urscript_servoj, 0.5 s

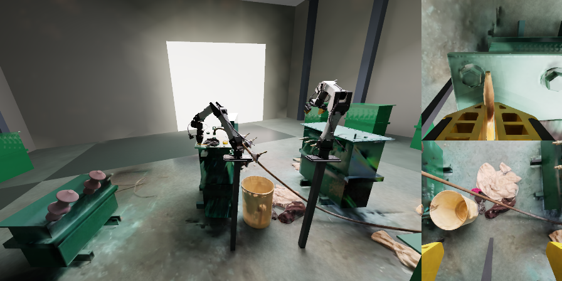R joints -13 78 97 -83 -6 -10, 278 -355 305, 46 1 -89, -1 -100 -2, 94. L joints 45 128 98 -60 -1 -44, 295 613 19, -2 2 -100, 100 -1 -2, 4. Camera -1019 492 457, 96 1 -30, 2 -100 0
servoj([-0.2300, 1.3568, 1.7001, -1.4535, -0.1056, -0.1785]) # right
rq_move(0) # right
servoj([0.7872, 2.2287, 1.7038, -1.0506, -0.0178, -0.7717]) # left
rq_move(244) # left

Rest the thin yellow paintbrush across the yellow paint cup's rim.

servoj([0.9132, 2.4920, 2.1860, -1.2142, -0.0285, -0.6477]) # left
rq_move(255) # left
